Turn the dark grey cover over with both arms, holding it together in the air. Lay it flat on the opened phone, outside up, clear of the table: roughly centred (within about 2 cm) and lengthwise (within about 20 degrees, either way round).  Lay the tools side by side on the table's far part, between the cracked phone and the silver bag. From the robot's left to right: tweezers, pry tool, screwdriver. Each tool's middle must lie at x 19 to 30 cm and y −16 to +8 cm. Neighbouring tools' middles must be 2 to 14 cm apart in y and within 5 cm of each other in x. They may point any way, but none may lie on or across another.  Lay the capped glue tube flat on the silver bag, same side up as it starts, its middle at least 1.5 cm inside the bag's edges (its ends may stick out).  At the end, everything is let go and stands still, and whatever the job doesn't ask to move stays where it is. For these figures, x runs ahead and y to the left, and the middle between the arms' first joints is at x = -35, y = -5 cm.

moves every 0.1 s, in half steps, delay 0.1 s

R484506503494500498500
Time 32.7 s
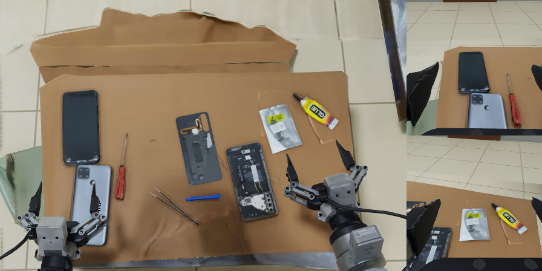C571 R548765336475528593596498526092e592740180 L437765319499528596600501501093e438739156

R467512508486500497500
R443510512480500497500
R433512515478502497500e485548567
R435506516482500499500e491544572
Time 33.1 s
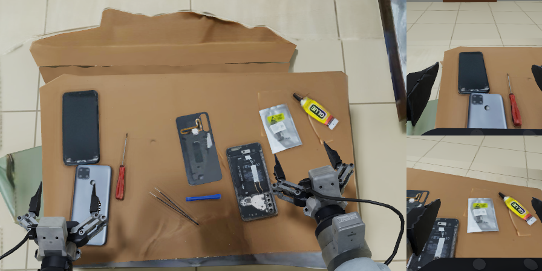C571 R539770337479542588597498524092e590746188 L437765319499528596600501501093e438739156

R435512514480498497500
R435520516476500494500
R433520517478502497500e627496699
R439538514477498488500e598486703
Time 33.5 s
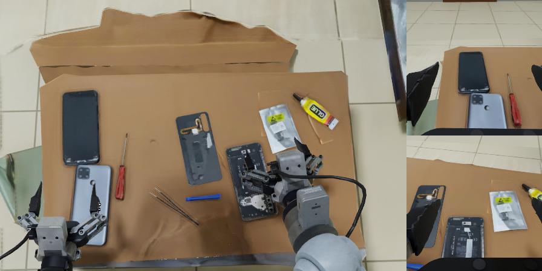C571 R527773340480556581597502523092e594751210 L437765319499528596600501501093e438739156

R435542514475496488500e538492681
R441534516479498491500
R443532518482500493500
R439540516478500495500e463500608
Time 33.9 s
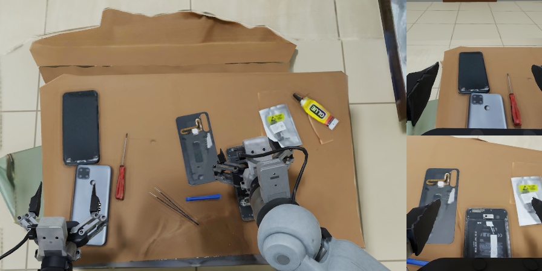C571 R515782342483570569597500523092e600751241 L437765319499528596600501501093e438739156

R445540514478500495500e461494600
R453534519484500493500
R457536513484500495500
R463534508486500497500e470492554
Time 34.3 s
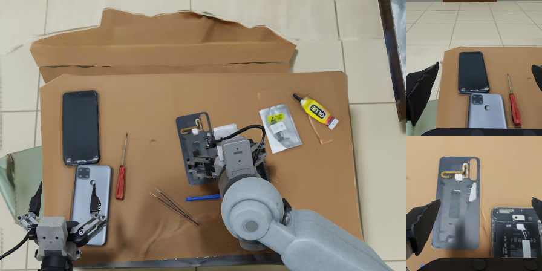C571 R504790344486580558597501523092e592751257 L437765319499528596600501501093e438739156

R475524510490500495500e484484553
R481520509492500495500
R487512507
R488512501496500500500e503480538
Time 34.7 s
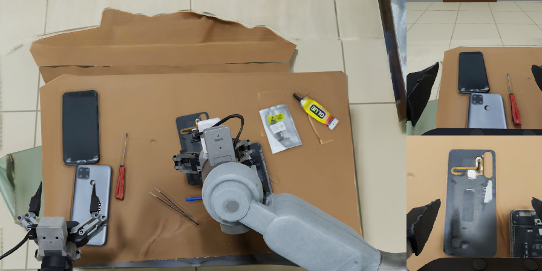C571 R500794345488583554597500523092e588749265 L437765319499528596600501501093e438739156

R488510501494500500500e509472547
R493508508
R492510505496500498500
R488512501494500498500e497476540
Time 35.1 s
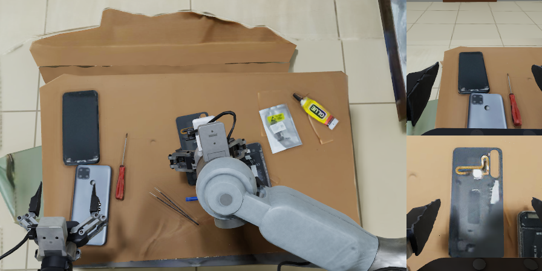C571 R498796345488585551597500523092e588746271 L437765319499528596600501501093e438739156

R490508505e503468548
R499504508
R500506500
Re503490512
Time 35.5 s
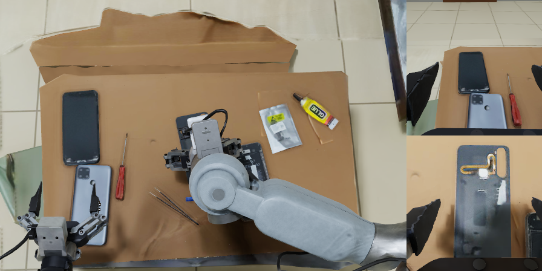C571 R496797346488586550597500523092e588742276 L437765319499528596600501501093e438739156

Re503490514
hold
hold
hold
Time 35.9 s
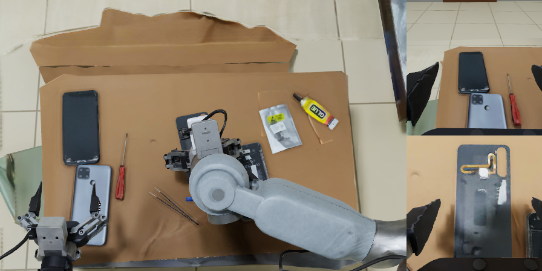C571 R496797346488586550597500523092e589741277 L437765319499528596600501501093e438739156

R500506500498502500493
R500512500498502500493
R500510500498500500494e508474527
R500512498e512468533
R504510504
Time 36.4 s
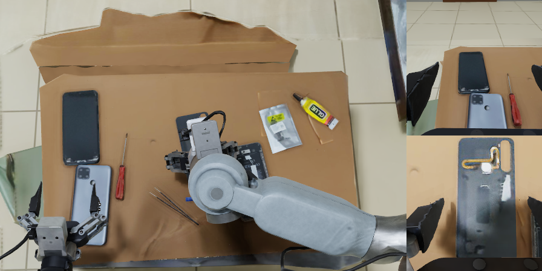C571 R496799345488587548598501522086e589739279 L437765319499528596600501501093e438739156

R500510498
R500510500e503480520
R500514498500502500500e502478524
R504510502
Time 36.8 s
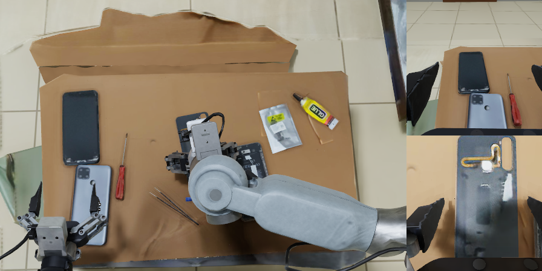C571 R496802345489587549598501521085e590736282 L437765319499528596600501501093e438739156

R502512500
R500512500
R500510500e499486514
R500510498e501484518
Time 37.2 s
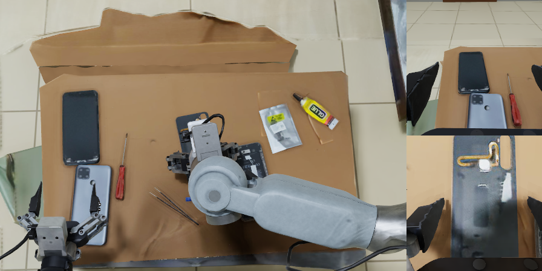C571 R496804345489587548598501521085e591734284 L437765319499528596600501501093e438739156

R502504502
R502506500
R502506498
R502508498
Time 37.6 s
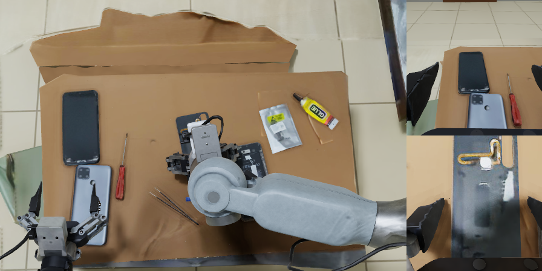C571 R496804346489587549598501521085e591733285 L437765319499528596600501501093e438739156

R500500500
hold
hold
hold
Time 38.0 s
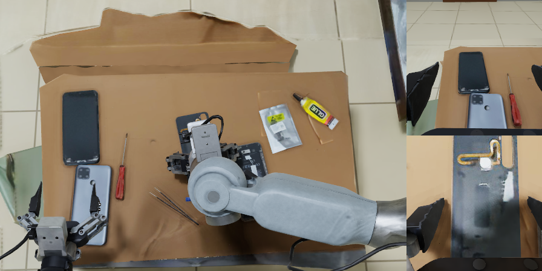C571 R496804346489587549598501521085e591733286 L437765319499528596600501501093e438739156

R500500500500500500481
R500500500500500500481
R498500498500500500485
R498504496500500500494
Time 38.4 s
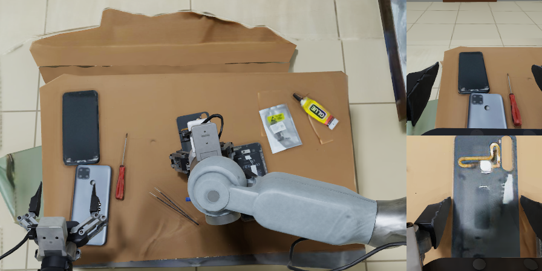C571 R496803346489586549598500521073e591732286 L437765319499528596600501501093e438739156

R498498496500500500494e503488510
R500492496500500500494e505484512
R500474498500498500504
R500458500
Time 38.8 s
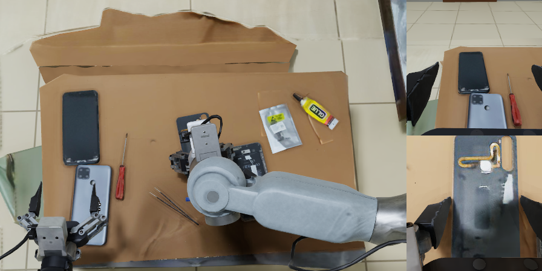C571 R496802345490587549598500521073e591730287 L437765319499528596600501501093e438739156

R496466504
R496484504
hold
hold
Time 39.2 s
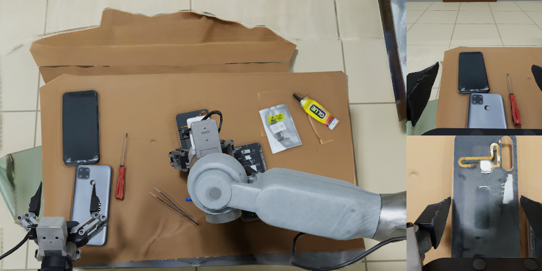C571 R496798346489586549598500521073e592729288 L437765319499528596600501501093e437739156

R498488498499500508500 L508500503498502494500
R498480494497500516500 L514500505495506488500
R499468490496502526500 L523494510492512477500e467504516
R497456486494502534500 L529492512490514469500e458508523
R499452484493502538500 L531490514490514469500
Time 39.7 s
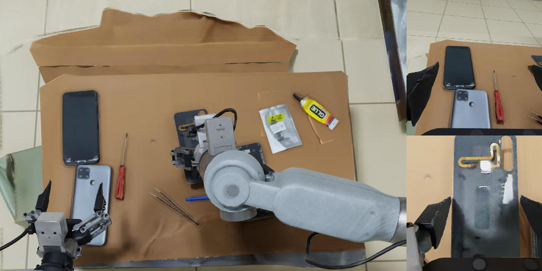C571 R495792343474585546596518521073e601727284 L442765321511534593598483494093e434741159

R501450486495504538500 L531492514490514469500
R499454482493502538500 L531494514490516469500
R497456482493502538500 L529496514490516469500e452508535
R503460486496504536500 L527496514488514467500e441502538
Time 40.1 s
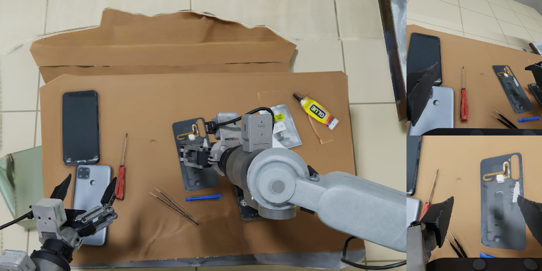C571 R494782340451576543587546518067e613724276 L450764323531536588590459485093e429743165

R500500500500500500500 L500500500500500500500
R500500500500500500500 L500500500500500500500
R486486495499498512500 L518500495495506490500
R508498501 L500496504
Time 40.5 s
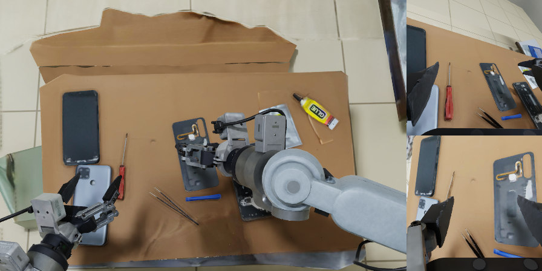C571 R494780340446573542584552517067e616723273 L452763323536536586587453484093e424743167

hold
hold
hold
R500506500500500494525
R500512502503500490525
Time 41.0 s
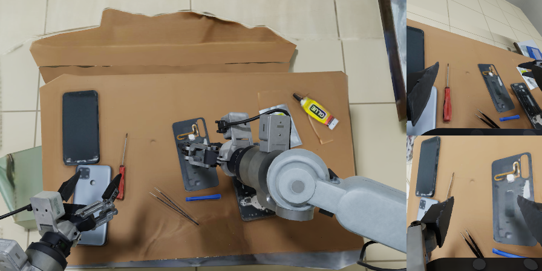C571 R494780340447573542584551517070e617723273 L452764323536536586587453484093e423743168

R498522502505500482519
R500532502504500472506
R496534502504498470500
R496534506506496470500
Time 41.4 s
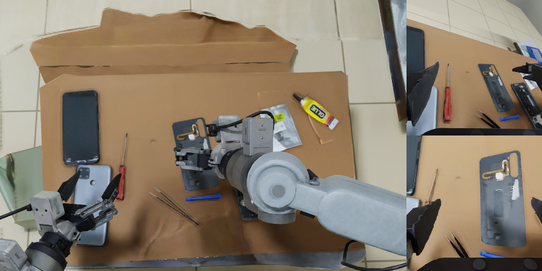C571 R494785340461580545592534519092e609726278 L452764323536536586587453484093e423743168

R498536504504498470500
R498532504504498474500
R498522504503498482500
R502520502503500484500
